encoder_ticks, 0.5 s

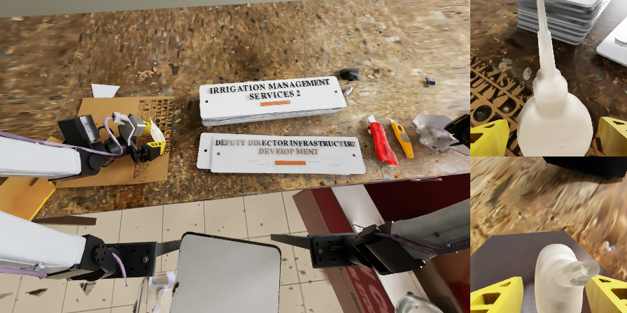R joints -54 123 73 9 0 0, 324 -752 38, 44 -61 -65, -81 -59 1, 44. L joints 10 106 30 29 55 39, 345 230 34, 52 -74 -41, -81 -58 3, 67. Camera 60 -2 557, 37 -2 -93, -4 -100 1
1437,3450,2878,2156,2053,2043,44,2157,3251,2393,2374,2676,2497,67

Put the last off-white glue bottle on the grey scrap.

1438,3413,2861,2148,2051,2041,44,2179,3220,2393,2316,2692,2529,68
